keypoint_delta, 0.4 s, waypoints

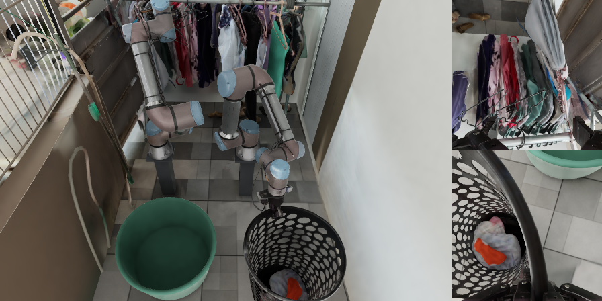R 227 1181 749, 3 99 -11, -24 11 96, 6. L -330 571 1547, -18 54 83, -98 -11 -14, 88. Camera 1696, 0 71 71, 100 0 0

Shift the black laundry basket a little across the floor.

R500482500498502506501500494
